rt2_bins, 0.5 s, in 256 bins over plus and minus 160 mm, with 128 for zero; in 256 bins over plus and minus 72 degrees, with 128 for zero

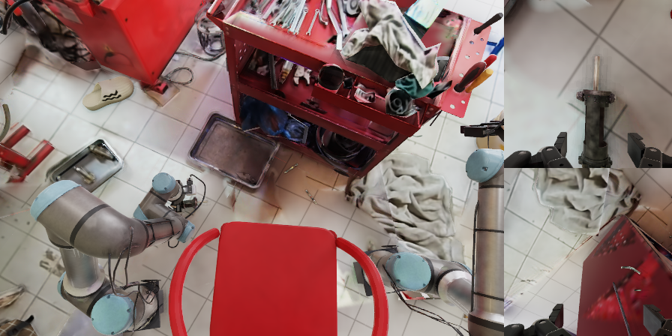R 380 -686 622, 48 1 -88, -4 100 -1, 87. L 409 298 85, 0 -1 -100, -100 0 0, 68. Camera 64 29 1454, 32 -4 -95, -14 -99 0

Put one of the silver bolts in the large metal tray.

0 107 202 23 116 139 178 0 128 128 128 128 128 128 58
